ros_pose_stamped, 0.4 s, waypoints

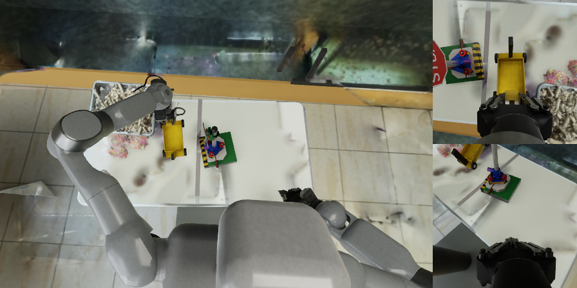R 251 -230 241, 36 34 -87, 68 -73 -1, 0. L 533 272 249, 1 0 -100, -13 99 0, 30. Camera 70 47 1388, 32 0 -95, 5 -100 1
right_pose: {position: {x: 0.2508, y: -0.2297, z: 0.2406}, orientation: {x: -0.900, y: -0.352, z: -0.236, w: 0.097}}
right_gripper: {position: 0.0000}
left_pose: {position: {x: 0.5325, y: 0.2717, z: 0.2487}, orientation: {x: -0.064, y: 0.998, z: -0.001, w: 0.004}}
left_gripper: {position: 0.0299}

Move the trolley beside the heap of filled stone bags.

right_pose: {position: {x: 0.2508, y: -0.2297, z: 0.2404}, orientation: {x: -0.901, y: -0.352, z: -0.236, w: 0.097}}
left_pose: {position: {x: 0.5049, y: 0.2782, z: 0.2388}, orientation: {x: 0.089, y: 0.996, z: -0.004, w: 0.001}}
left_gripper: {position: 0.0000}
